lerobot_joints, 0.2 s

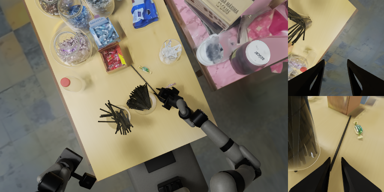R joints 12 42 -13 -121 18 27 -18, 473 -127 16, 66 52 -54, 62 -78 1, 22. L joints -106 72 -93 -97 0 -40 -73, 356 274 325, 5 3 -100, -57 82 -1, 47. Camera 435 -41 1282, 3 -2 -100, -38 -92 0
{"right_j1.pos": 12.0, "right_j2.pos": 42.5, "right_j3.pos": -12.8, "right_j4.pos": -120.9, "right_j5.pos": 18.4, "right_j6.pos": 27.5, "right_j7.pos": -17.5, "right_grip.pos": 25, "left_j1.pos": -106.4, "left_j2.pos": 72.1, "left_j3.pos": -93.2, "left_j4.pos": -97.3, "left_j5.pos": -0.1, "left_j6.pos": -39.7, "left_j7.pos": -72.9, "left_grip.pos": 53}

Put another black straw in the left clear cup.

{"right_j1.pos": 12.2, "right_j2.pos": 42.4, "right_j3.pos": -13.0, "right_j4.pos": -121.1, "right_j5.pos": 18.3, "right_j6.pos": 27.6, "right_j7.pos": -17.3, "right_grip.pos": 12, "left_j1.pos": -106.4, "left_j2.pos": 72.1, "left_j3.pos": -93.2, "left_j4.pos": -97.3, "left_j5.pos": -0.1, "left_j6.pos": -39.7, "left_j7.pos": -72.9, "left_grip.pos": 53}
